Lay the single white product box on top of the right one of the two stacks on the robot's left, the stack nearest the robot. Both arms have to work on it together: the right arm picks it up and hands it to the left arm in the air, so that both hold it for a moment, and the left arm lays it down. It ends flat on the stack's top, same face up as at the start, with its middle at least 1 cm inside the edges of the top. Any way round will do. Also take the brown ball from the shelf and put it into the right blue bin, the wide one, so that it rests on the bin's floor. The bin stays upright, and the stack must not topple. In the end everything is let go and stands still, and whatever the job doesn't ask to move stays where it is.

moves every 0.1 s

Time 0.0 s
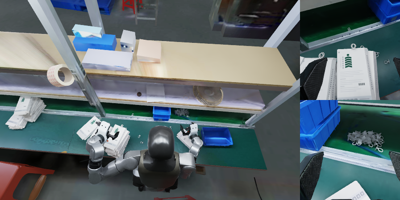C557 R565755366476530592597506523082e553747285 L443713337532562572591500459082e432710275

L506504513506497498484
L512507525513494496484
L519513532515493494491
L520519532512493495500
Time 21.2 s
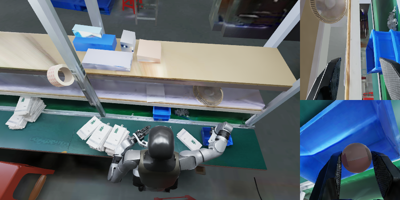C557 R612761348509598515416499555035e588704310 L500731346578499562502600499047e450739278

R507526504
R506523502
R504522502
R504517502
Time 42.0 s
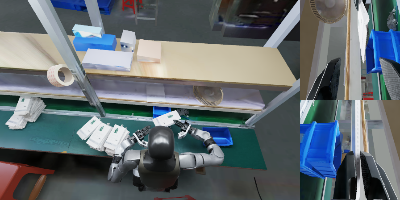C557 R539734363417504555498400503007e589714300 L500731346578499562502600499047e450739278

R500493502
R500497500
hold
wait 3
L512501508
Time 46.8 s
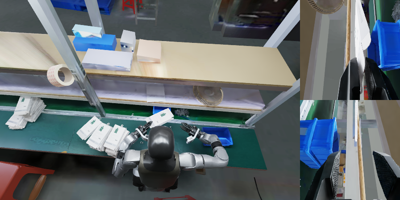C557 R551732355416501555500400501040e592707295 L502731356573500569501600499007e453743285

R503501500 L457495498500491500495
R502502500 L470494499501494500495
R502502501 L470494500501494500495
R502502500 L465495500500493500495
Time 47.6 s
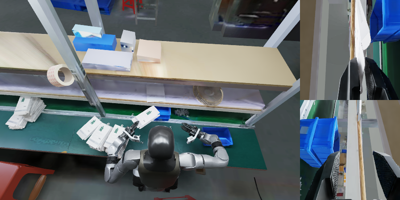C557 R551732355417502555499400501040e592707295 L480728355561499579502600499007e446735276

L455496493500490501495
L454495489501489501495
L455495486501489501495
L456494483501489501495
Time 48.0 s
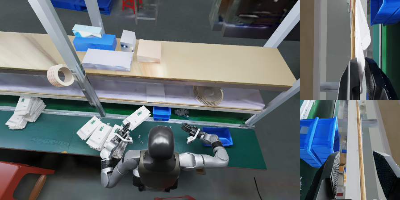C557 R551732355417502555499400501040e592707295 L466727351552499585502600500007e445730270

L458495479501488500495
L460495475501487500495
L462496472500487501495
L466497469500488502495
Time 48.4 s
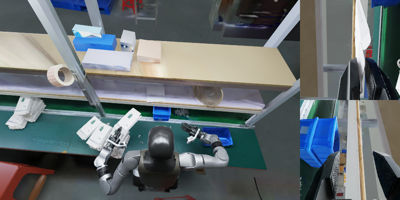C557 R551732355417502555499400501040e592707295 L454726343540499592502600500007e448726262

L469497466500488501495
L471498464500488501495
L472500462500488502495
L473501461499488502495
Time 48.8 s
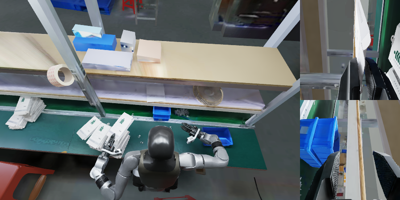C557 R551732355417502555499400501040e592707295 L445725331527497596503600502007e454723255

L474502460498488502495
L482501473498492502495
L482506474498492502495
L480512470498491502495
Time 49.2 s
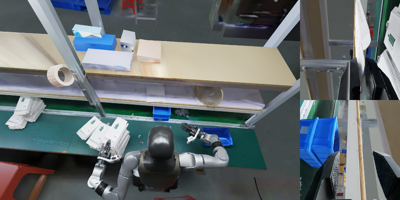C557 R551732355417502555499400501040e592707295 L439726322518497598503600503007e458722252

L478515468498490502495
L485521478497494502495e503504501
L491525487497497501495e501504502
L494527492496498501495
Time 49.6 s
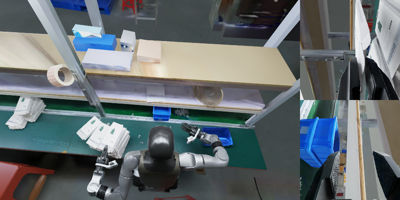C557 R551732355417502555499400501040e592707295 L436732317513496599502600504007e460725253

L496524495496498500495
L496520494496498501495
L495513494497498501495
L494511494497498501495e497489494
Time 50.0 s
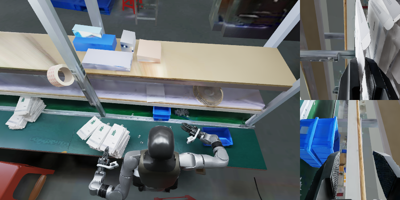C557 R551732355417502555499400501040e592707295 L436738316514496599502600504007e460728255

L494510494497497501495e497485491
L495512495496498501495
L497510497
L496509496497499501495
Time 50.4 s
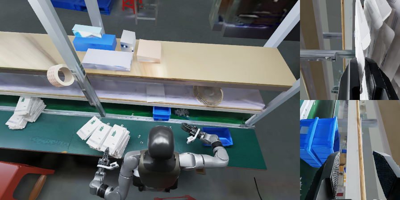C557 R551732355417502555499400501040e592707295 L436741316513497599502600503007e459726254

L495509495498498501495
L495508495497498501495
L495506495497498501495e498492496
L496504495497498500495e498491495
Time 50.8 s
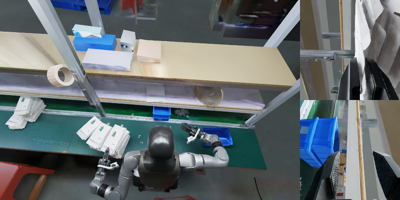C557 R551732355417502555499400501040e592707295 L436743316513497599501600502007e459726254

L496502495498498500495
L495500496
L495500496
L495501496498498501495
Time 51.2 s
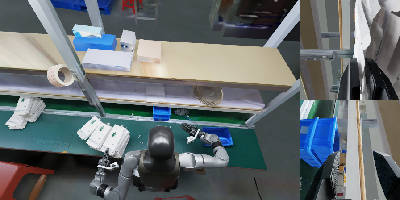C557 R551732355417502555499400501040e592707295 L435743316513498599502600502007e459725254

L497500497
L498500498
hold
hold
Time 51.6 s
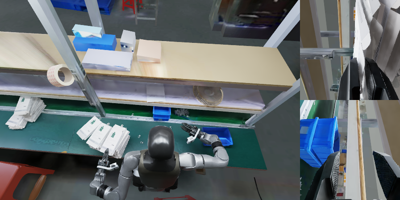C557 R551732355417502555499400501040e592707295 L435743315512499599501600501007e459725253

hold
L500500500500500500519
L500500500500500500519
L500500500500500500514
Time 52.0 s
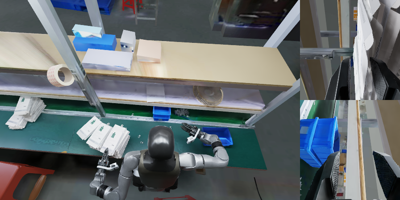C557 R551732355417502555499400501040e592707295 L435743315512499599501600501023e459725253

hold
hold
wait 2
L499500486498499500500
L497501472496498500500
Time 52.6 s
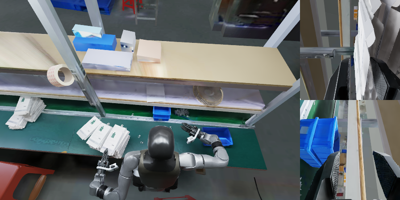C557 R551732355417502555499400501040e592707295 L434742313511499599501600501024e459723252

L497502463491497501500
L497503464488496500500
L499501476491497500500
L499480487491498500500e503468489
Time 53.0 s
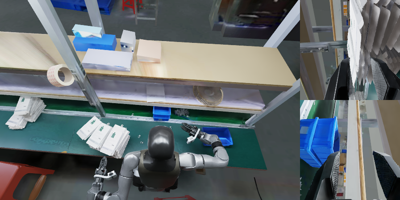C557 R551732355417502555499400501040e592707295 L433742302506512599500599488024e461715248

L500458493489500500500e502449488
L501461499493501500500
L502479505
L501495503
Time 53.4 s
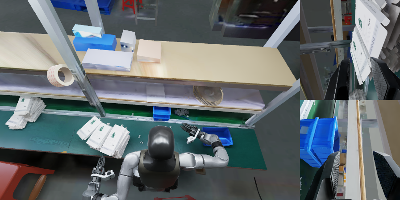C557 R551732355417502555499400501040e592707295 L433732301507520598499598480024e461704246

hold
hold
hold
hold
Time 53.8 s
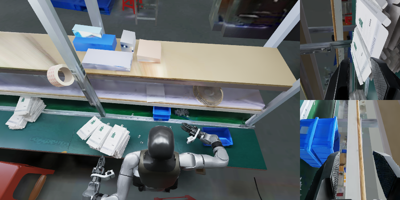C557 R551732355417502555499400501040e592707295 L433732301507520598499598480024e461704246

hold
hold
hold
hold
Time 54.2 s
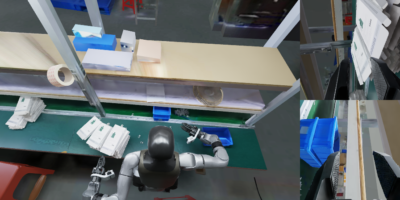C557 R551732355417502555499400501040e592707295 L433732301507520598499598480024e461704246

hold
hold
hold
hold
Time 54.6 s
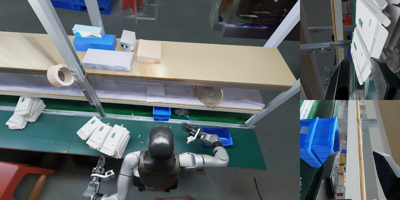C557 R551732355417502555499400501040e592707295 L433732301507520598499598480024e461704246

hold
hold
hold
hold
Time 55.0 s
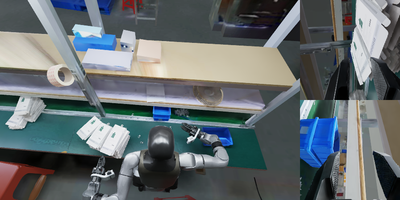C557 R551732355417502555499400501040e592707295 L433732301507520598499598480024e461704246

done
